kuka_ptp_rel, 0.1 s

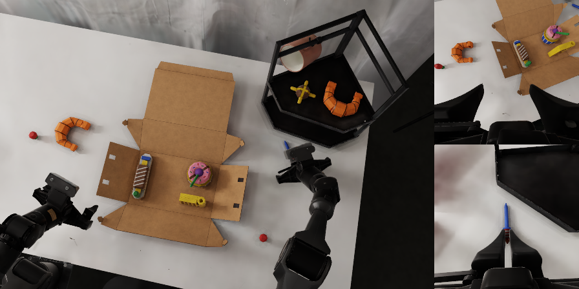R joints -13 120 -73 56 34 -92, 471 -329 19, 49 31 -82, 53 -85 0, 10. L joints -17 51 -35 -4 46 5, 211 225 162, 48 -16 -86, -32 -95 0, 95. Camera 122 -165 1272, 27 6 -96, 21 -98 0

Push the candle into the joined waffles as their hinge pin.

R: PTP_REL {A1 0.12, A2 -1.68, A3 -0.93, A4 -2.77, A5 1.33, A6 3.27}
R: GRIP(0.0)
L: GRIP(94.7)
